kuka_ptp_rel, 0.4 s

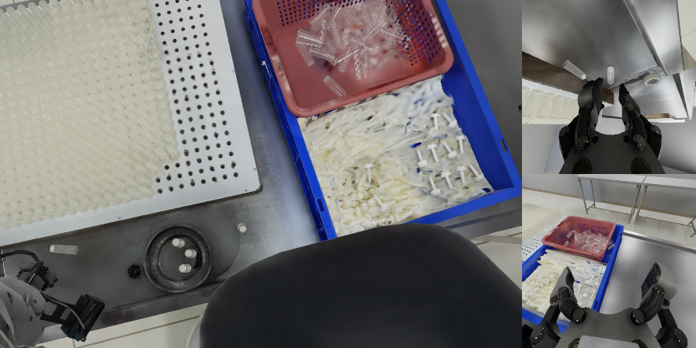R joints -95 -70 150 -119 -13 -47 73, 354 -446 251, 90 36 -25, 37 -93 1, 121. L joints -48 -79 115 -135 68 15 -18, 237 429 58, 21 24 -95, -75 67 0, 26. Camera 189 28 936, 17 -4 -98, -21 -98 0

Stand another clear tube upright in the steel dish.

L: PTP_REL {A1 7.20, A2 2.17, A3 -2.62, A4 3.75, A5 0.22, A6 1.09, A7 -3.58}
L: GRIP(26.5)
